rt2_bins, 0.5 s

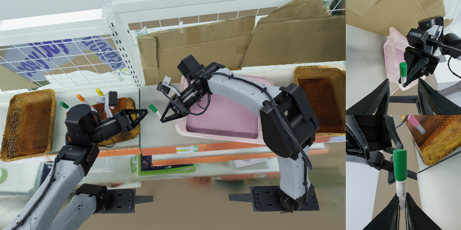R 259 83 133, -48 79 -39, 64 1 -77, 11. L 264 154 171, 53 -79 -31, -24 -49 84, 43. Camera 10 11 760, 38 6 -92, -2 -100 -7

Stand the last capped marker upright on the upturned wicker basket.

0 128 128 128 128 128 128 255 142 106 120 129 130 124 142
